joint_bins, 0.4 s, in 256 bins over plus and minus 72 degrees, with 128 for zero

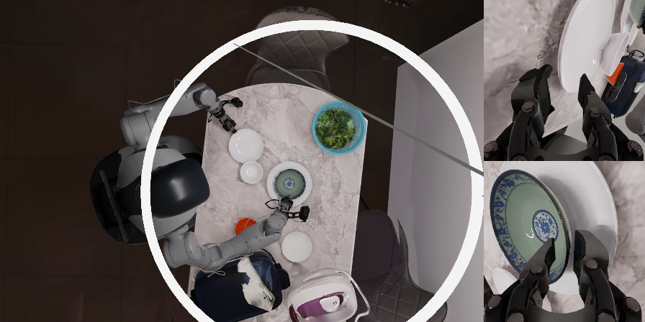R joints -72 -63 82 -91 -28 30 56, 496 -248 55, 53 33 -78, -34 -76 -55, 21. L joints 93 -75 -94 -97 18 7 -72, 344 162 48, 31 -74 -60, 22 -55 80, 27. Camera 281 14 1975, 3 -1 -100, 95 -32 3

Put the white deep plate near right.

133 138 134 130 136 117 142 45 123 127 136 136 129 126 134 56
